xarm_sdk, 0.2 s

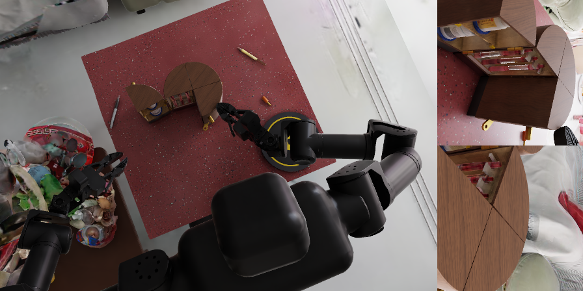R 398 -71 205, 82 42 -38, 46 -89 1, 0. L 358 293 223, 36 -81 -47, -92 -40 0, 17. Camera 138 42 1349, 12 -5 -99, -38 -92 0
right.set_servo_cartesian([397.6, -71.0, 204.7, 179.1, -67.6, 28.0])
right.set_gripper_position(0)
left.set_servo_cartesian([358.3, 293.2, 223.2, -179.7, -62.1, -66.7])
left.set_gripper_position(154)

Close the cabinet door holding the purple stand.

right.set_servo_cartesian([389.1, -75.8, 212.8, 179.2, -67.8, 28.0])
left.set_servo_cartesian([358.3, 293.1, 223.3, -179.7, -62.1, -66.7])
left.set_gripper_position(152)
